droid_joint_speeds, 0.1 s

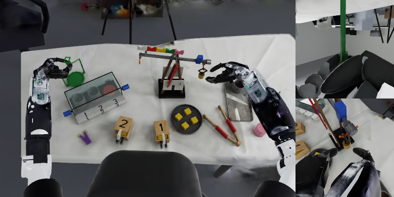R joints -50 -44 32 -65 -10 33 36, 505 -207 146, 28 70 -66, 87 -48 -14, 35, tips 20 -2 148, 13 54 147, 0 30 93, -13 21 91, -33 33 93. L joints -48 33 3 -47 -8 28 -29, 573 307 113, 73 -66 -18, 67 74 -1, 9, tips 18 18 146, 29 54 135, 28 31 78, 40 30 74, 52 32 72. Camera 2 2 895, 48 1 -88, 1 -100 0

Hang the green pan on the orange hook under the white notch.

[0.74, -0.50, -0.28, -0.69, -0.21, -0.06, -0.24, 0.52, 0.000, 0.000, 0.000, 0.000, 0.000, 0.000, 0.000, 0.000, 0.000, 0.000, 0.000, 0.000, 0.000, 0.000, 0.000, -0.17, 0.24, -0.13, -0.29, 0.05, 0.34, -0.48, 1.00, 0.000, 0.000, 0.000, 0.000, 0.000, 0.000, 0.000, 0.000, 0.000, 0.000, 0.000, 0.000, 0.000, 0.000, 0.000]
